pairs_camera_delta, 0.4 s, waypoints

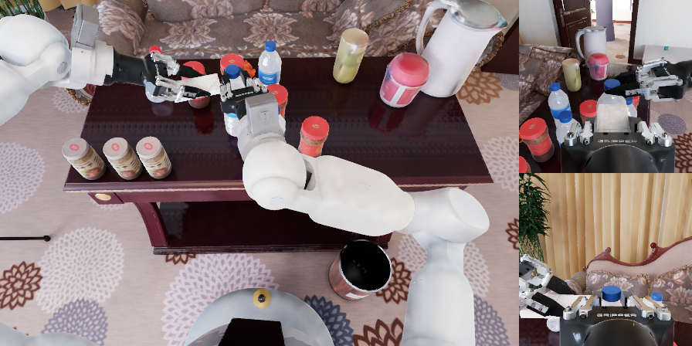R -56 -210 662, -28 -73 62, 96 -25 14, 29. L -118 -184 668, 82 4 56, 29 83 -47, 50. Camera 764, 0 -50 -87

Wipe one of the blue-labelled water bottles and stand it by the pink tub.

R: position x=+0 y=+0 z=+0 rotation rx=+0.1 ry=+0.0 rz=+0.1 grip=-29 | L: position x=+5 y=+12 z=+23 rotation rx=+0.2 ry=+0.2 rz=+0.1 grip=-43
